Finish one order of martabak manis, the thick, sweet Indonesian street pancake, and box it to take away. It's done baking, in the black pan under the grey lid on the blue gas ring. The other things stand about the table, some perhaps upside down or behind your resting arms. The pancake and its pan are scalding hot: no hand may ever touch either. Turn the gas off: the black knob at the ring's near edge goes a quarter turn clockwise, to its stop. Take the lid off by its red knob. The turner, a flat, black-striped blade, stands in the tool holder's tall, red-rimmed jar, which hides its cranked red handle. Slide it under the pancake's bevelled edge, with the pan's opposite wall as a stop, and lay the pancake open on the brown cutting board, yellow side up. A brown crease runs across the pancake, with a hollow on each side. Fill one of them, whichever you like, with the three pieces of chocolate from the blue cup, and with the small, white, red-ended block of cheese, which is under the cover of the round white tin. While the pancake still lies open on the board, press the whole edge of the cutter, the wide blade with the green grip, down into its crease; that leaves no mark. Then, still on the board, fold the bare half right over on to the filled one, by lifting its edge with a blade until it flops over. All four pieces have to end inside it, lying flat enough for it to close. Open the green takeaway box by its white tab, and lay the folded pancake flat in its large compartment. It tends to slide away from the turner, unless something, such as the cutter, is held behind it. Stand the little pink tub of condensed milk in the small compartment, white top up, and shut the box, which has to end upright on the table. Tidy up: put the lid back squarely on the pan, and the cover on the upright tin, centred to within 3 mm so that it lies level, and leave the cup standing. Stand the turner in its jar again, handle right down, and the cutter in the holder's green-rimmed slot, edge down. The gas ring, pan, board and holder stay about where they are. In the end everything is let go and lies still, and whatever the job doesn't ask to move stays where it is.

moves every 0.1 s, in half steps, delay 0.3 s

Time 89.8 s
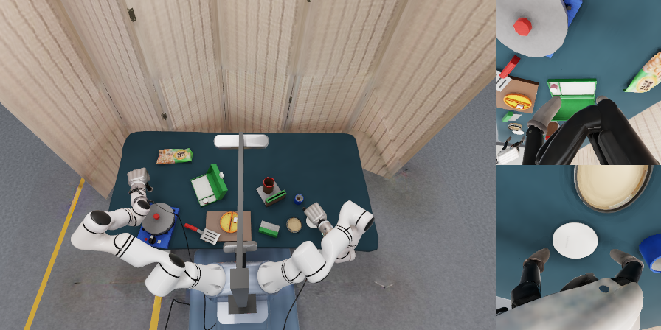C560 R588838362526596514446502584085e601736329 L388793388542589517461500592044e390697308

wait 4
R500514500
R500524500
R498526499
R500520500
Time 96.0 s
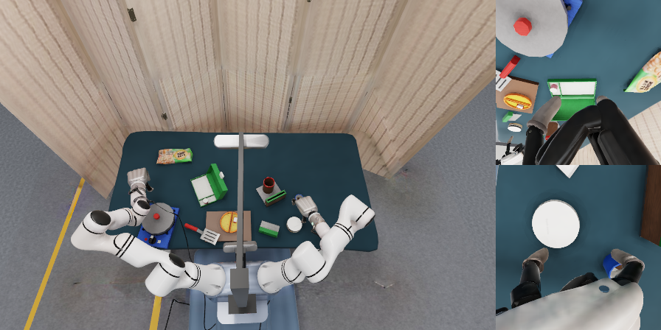C560 R569832372484599500468494595085e600730330 L388793388542589517461500592044e390697308

R533504561485520543495
R526506549488516535500
R512508522494508517500
R503506502
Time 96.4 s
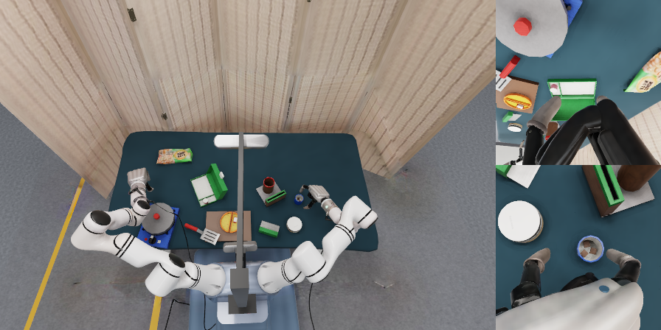C560 R577830389446584497490497600077e601731329 L388793388542589517461500592044e390697308

R496504495
hold
hold
hold
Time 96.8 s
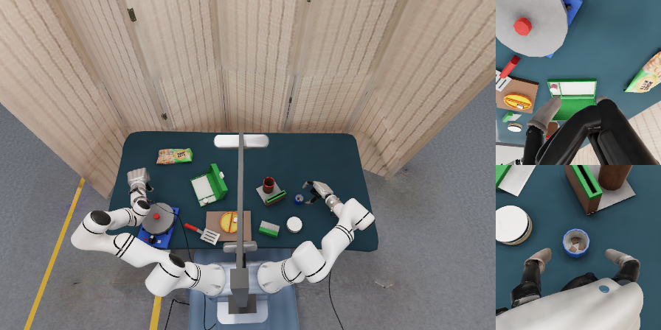C560 R579831392440580497494499600075e601735329 L388793388542589517461500592044e390697308

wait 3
R488514497
R477526495
R476528497
R488516500
R493512500
R493514500
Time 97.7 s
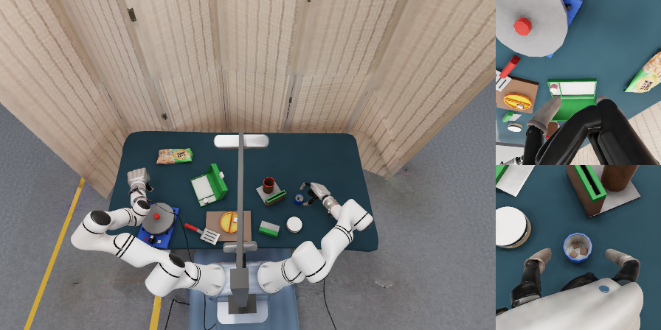C560 R574835391440580497493499600075e600737329 L388793388542589517461500592045e390697308

R489516498
R493512500
R493510500
R494512499
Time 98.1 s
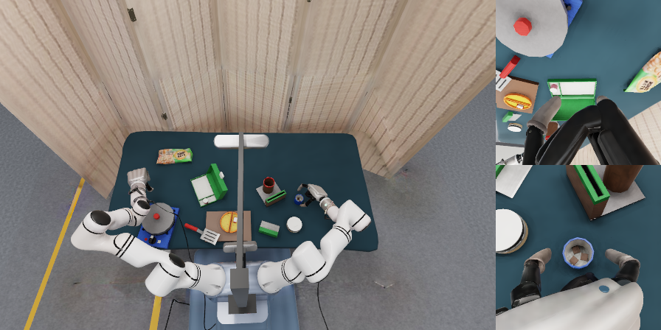C560 R572838390440580497493499600075e600740329 L388793388542589517461500592045e390697308

R494512499
R497508501
R501504503500500500460
R502502501500500500460
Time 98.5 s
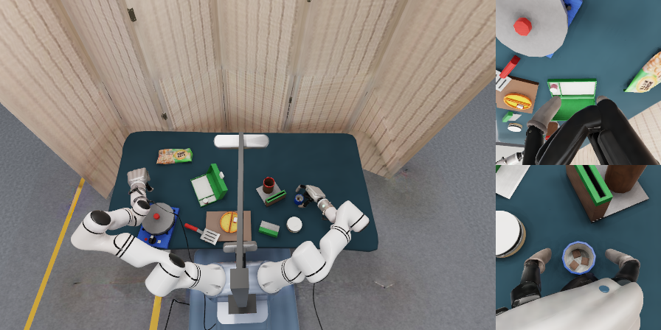C560 R570840390440580497493499600075e599742329 L388793388542589517461500592045e390697308

R501502498498500499476
R501500498498500499482
R503500499500500500482
R503502499500500500482
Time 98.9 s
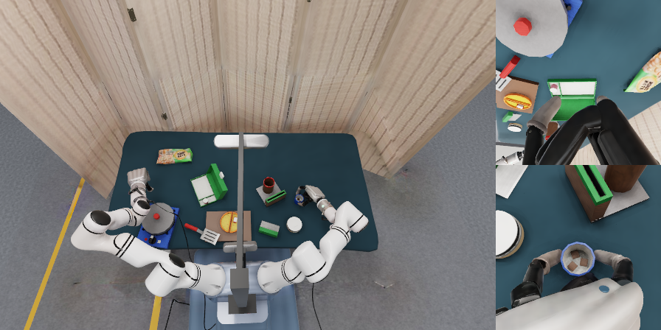C560 R570840390439580497494499600042e599743329 L388793388542589517461500592045e390697308

R502502501
hold
hold
hold
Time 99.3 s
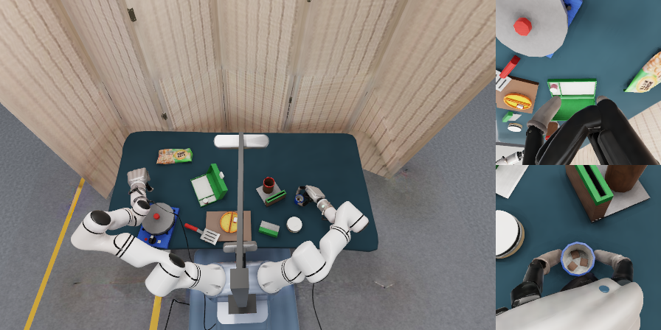C560 R570840390439580497494499600042e599742329 L388793388542589517461500592045e390697308

R501482498
R501462498
R485428498505496496490
R465406495509492494490
R444388491513486494490
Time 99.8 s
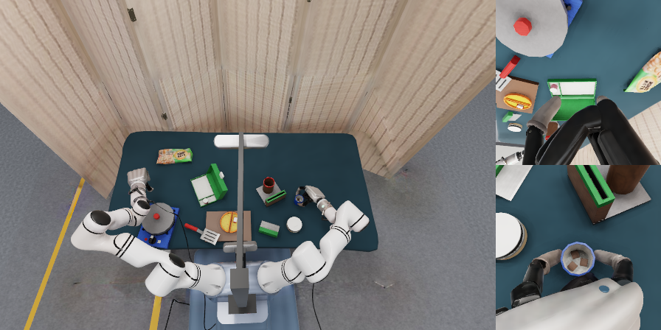C560 R570837389439579496493500600042e600737330 L388793388542589517461500592045e390697308

R436382489515484491490
R417398482527470484490
R406414477535456477490
R418444477530460481490
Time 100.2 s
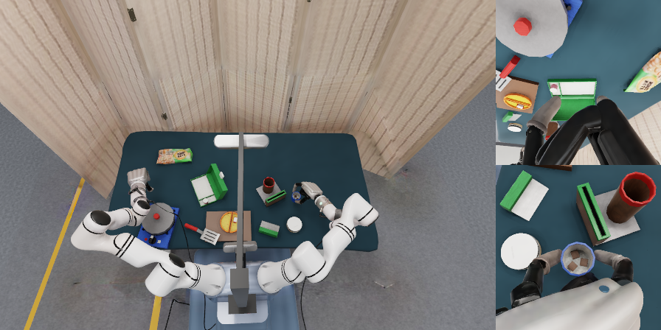C560 R559818385445584496483494598042e600722330 L388793388542589517461500592045e390697308

R437464484528466485490
R444480484527466484490
R436484482529462480490
R433488479530458479490
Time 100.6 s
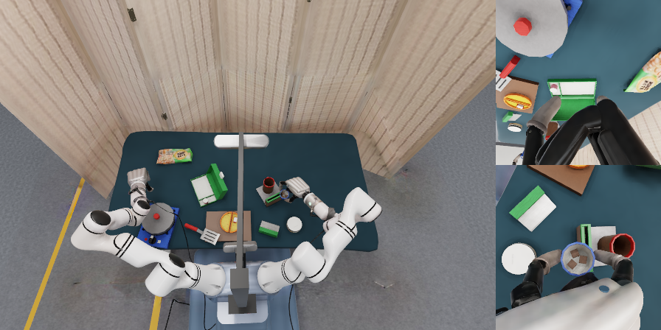C560 R544806381460592502454477586042e598714331 L388793388542589517461500592045e390697308

R429490477533456478490
R428496479535454477490
R425498477534454476490
R429502477533456478490
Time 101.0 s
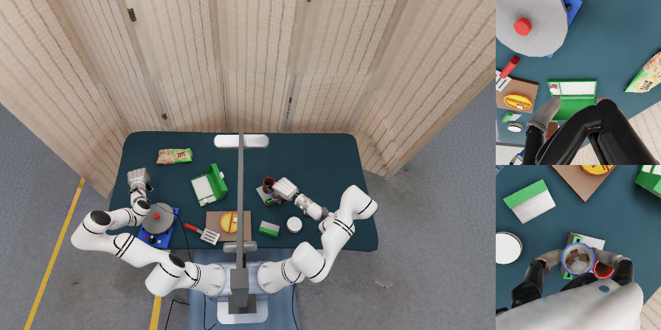C560 R531804377474596514427471562042e595714334 L388793388542589517461500592045e390697308

R432504477530458479490
R437510480527462479490
R439510481525464483490
R424526474530458479490
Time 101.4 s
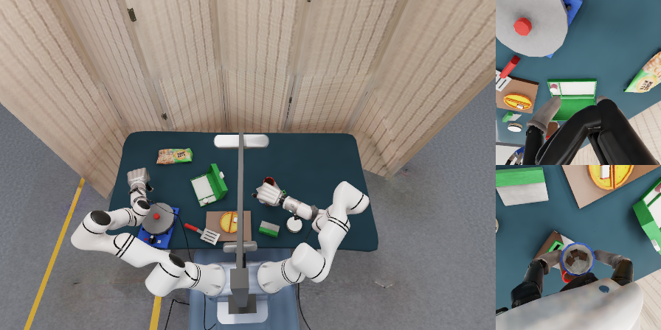C560 R517804373484594531407475528042e589716339 L388793388542589517461500592045e390697308

R406542470536452473490
R402570465527460479490
R409592469518472486490
R428590472512482489490
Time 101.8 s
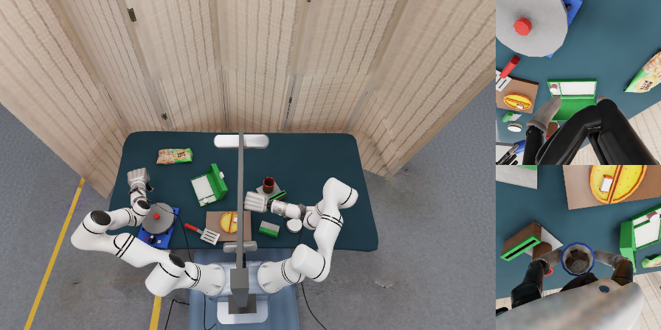C560 R502810368487587548401489494042e580721344 L388793388542589517461500592045e390697308

R438574475507486493490
R467540489502494497490
R489510495
R500498504
